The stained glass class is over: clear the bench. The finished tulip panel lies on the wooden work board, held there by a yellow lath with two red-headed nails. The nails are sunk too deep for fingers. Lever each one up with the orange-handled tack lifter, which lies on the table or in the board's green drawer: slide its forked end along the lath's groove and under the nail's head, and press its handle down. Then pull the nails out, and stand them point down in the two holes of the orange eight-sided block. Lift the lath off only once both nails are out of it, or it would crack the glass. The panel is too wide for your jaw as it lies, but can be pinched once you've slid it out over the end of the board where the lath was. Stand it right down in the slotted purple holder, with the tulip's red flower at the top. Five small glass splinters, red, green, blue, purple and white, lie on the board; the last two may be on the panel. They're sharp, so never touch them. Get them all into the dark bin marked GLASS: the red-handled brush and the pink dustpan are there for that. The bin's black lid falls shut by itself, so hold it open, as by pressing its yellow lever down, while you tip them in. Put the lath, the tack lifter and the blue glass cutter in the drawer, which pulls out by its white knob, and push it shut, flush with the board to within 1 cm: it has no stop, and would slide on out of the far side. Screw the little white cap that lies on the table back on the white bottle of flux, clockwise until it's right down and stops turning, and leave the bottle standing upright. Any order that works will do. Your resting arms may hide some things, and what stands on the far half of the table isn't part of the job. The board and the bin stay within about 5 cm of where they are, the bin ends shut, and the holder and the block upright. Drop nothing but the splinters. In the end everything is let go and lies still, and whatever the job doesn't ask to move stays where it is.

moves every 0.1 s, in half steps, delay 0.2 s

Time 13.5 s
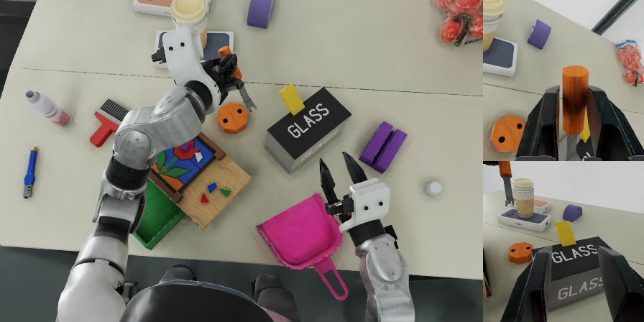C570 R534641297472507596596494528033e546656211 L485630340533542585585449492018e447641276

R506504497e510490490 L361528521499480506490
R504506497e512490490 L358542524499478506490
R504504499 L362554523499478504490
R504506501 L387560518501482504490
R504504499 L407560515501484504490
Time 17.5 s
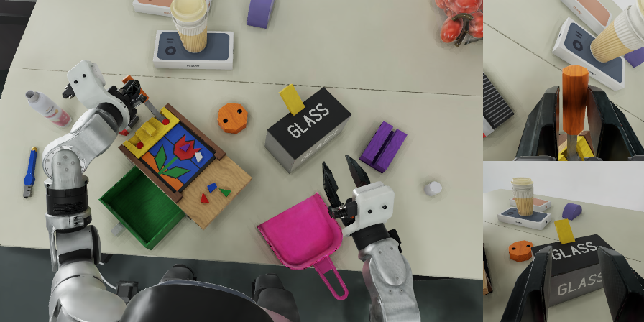C570 R535642296472508596596494528033e547655209 L444658343514557581581446524018e431648265

L495534507467502463490
L497534505467500463490
L498534502469500465490e508456533
L500526500477500472490e507462527
L502520500484502479490
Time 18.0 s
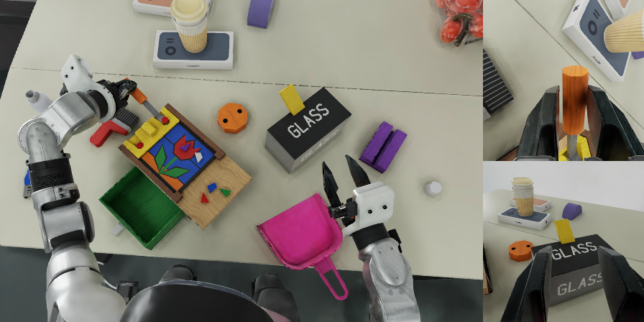C570 R535642296472508596596494528033e547655209 L442664345528568568567436537018e431641270

L504512499492502489490
L506506497495504497490
L506498499503504506490
L508494499506502509490
L508482499516502521490
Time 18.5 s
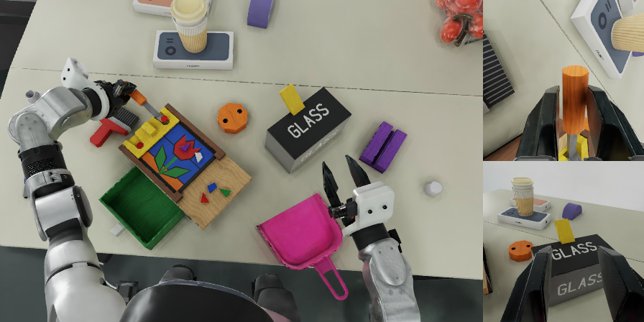C570 R535642296472508596596494528033e547655209 L441667345536570562559432543018e431636273

L508472499523502528490
L501466504528502532490
L490464512528502532490
L485458519528502534490
L489452520528504534490
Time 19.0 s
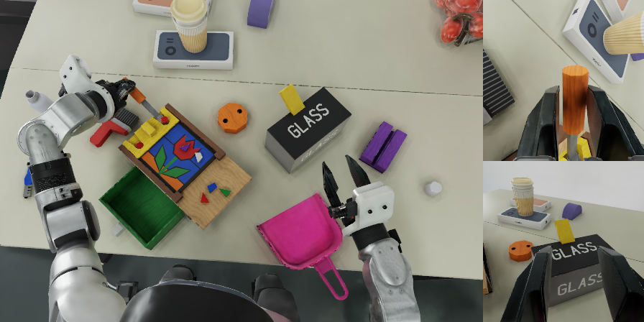C570 R535642296472508596596494528033e547655209 L440661345523564573572438532018e431642270

L485436495528502532490
L480426467525502528490
L474444436525504524490
L471470418524506522490
L478494433519506517490e487542437
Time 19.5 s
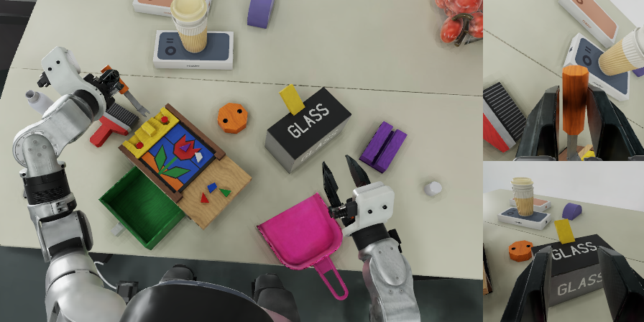C570 R535642296472508596596494528033e547655209 L434650342509553584585451522018e429645265

L491496459516506509490e499530460
L497500484509502504490
L497504492
L504502499
L502504500
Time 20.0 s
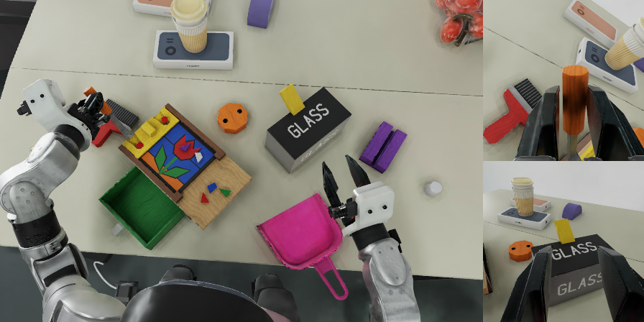C570 R535642296472508596596494528033e547655209 L430650333506546589589457516018e426651255

L502504500
L502504500
L502504500
L502504500
L502504500
L502504500
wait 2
L502508498
L501516496
L501518496
L500512498
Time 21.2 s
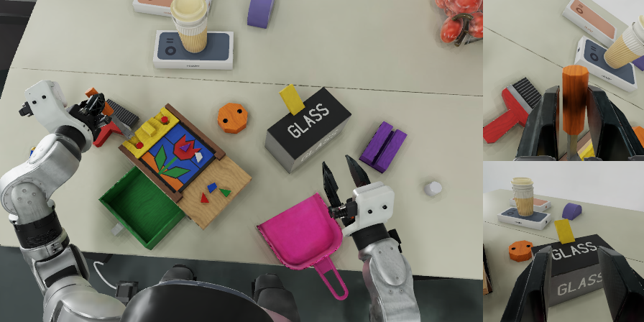C570 R535642296472508596596494528033e547655209 L431652332507546588589456516018e426652254

hold
hold
L506500497
L509500492
L514504487498500498490
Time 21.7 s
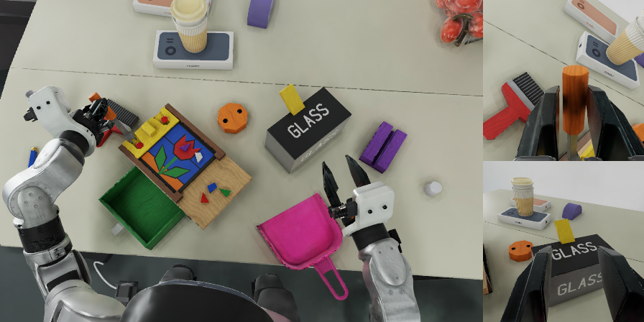C570 R535642296472508596596494528033e547655209 L431653332507545589588456515018e427653253

L517506483
L517506483495500497490
L516506485
L510504490
L505504495
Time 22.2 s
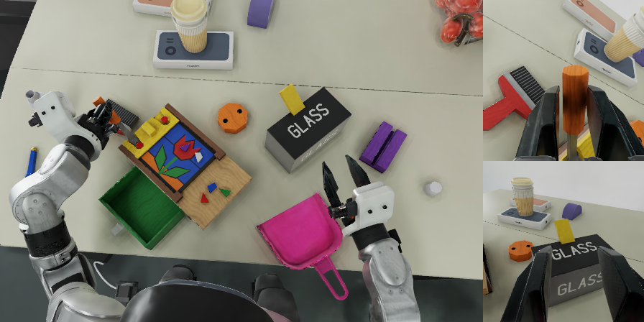C570 R535642296472508596596494528033e547655209 L433654329506546589588455517018e428655252

L500506498495502495490
L498510500490502492490
L493516505480502481490
L487522508475500474490
L486526511470500467490
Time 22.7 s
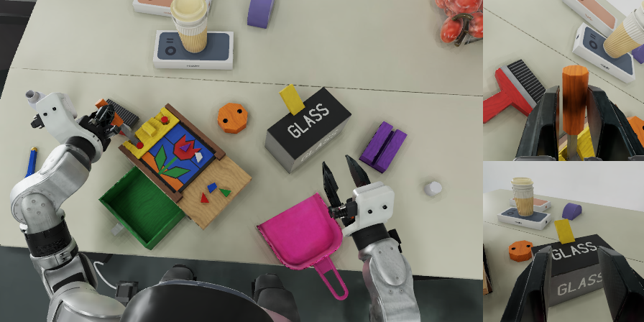C570 R535642296472508596596494528033e547655209 L434655329509549587586453518018e428654253

L488526510469500465490
L489528508469500463490e499472539
L489530508469498463490e503470540
L491530506469500465490
L492530503470500467490
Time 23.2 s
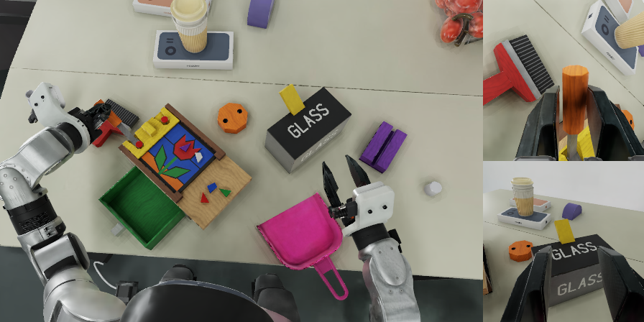C570 R535642296472508596596494528033e547655209 L431661331522564574573439531018e426648259

L494530501475498472490
L496528501478496480490
L500522498486496488490e506492513
L500520498491498496490e510500510
L502510498498498502490
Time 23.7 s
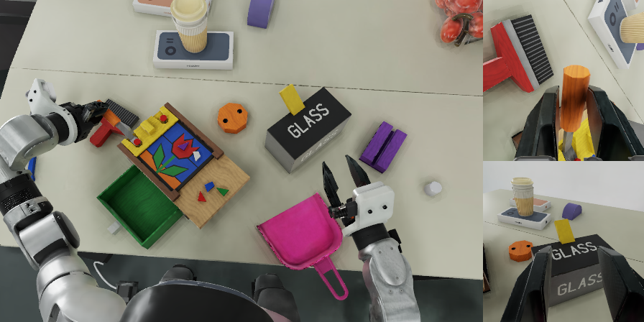C570 R535642296472508596596494528033e547655209 L430664333536569563561431540018e425642265

L504506497503498508490
L502492498513496518490
L499482496521496527490
L491474504526498534490
L484464513529500535490
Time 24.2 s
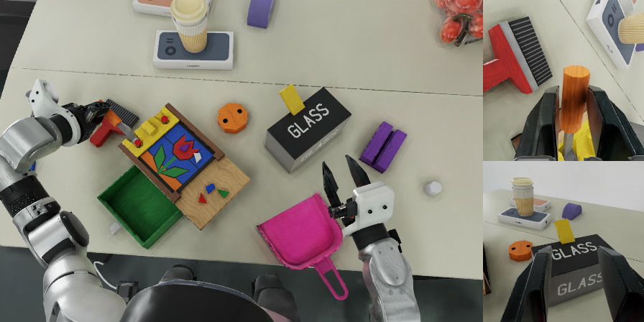C570 R535642296472508596596494528033e547655209 L430663332530567568565434537018e427644265

L477454520531500535490
L479446520531500535490
L496438501531516539490
L515434483530530545490
L530440466527544550490e448478461
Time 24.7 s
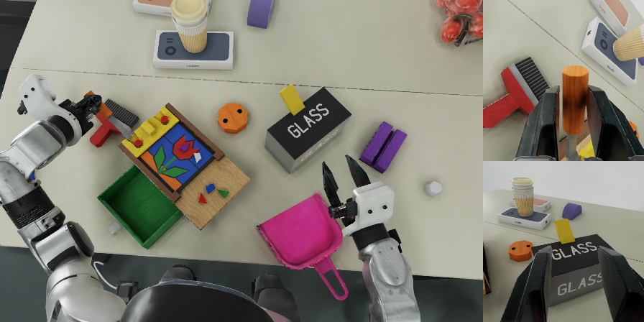C570 R535642296472508596596494528033e547655209 L427655335515556581581446522018e426647261

L541448458525550550490e443470453
L547458457523552547490
L553462458524554544490
L541470458525550546490
L537474457525550548490
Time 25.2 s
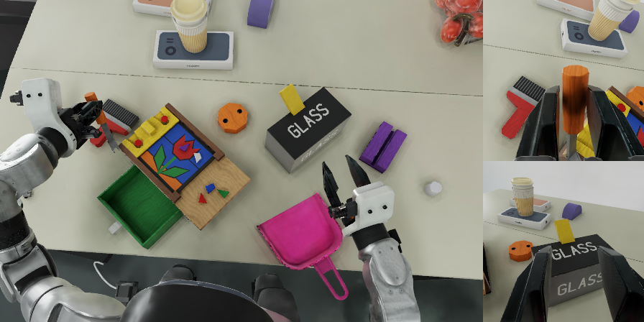C570 R535642296472508596596494528033e547655209 L433645327525550583596476485018e417642253

L535478457525550546490e466462449
L535480459527550548490
L533482459529550546490
L532482462530550545490
L530486462531550547490
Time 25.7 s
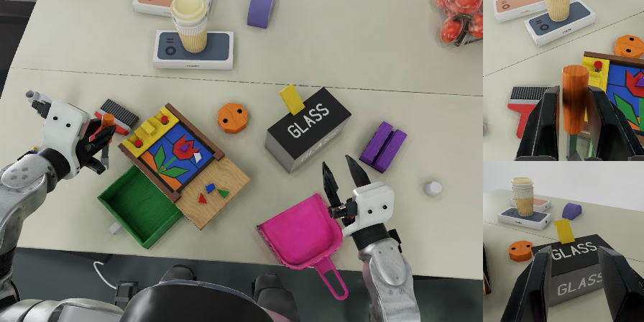C570 R535642296472508596596494528033e547655209 L442644315540550576584512447018e410636242

L530490462533550547490
L527498461533550547490
L527504461531550547490
L527514461531550549490
L527520459529550550490
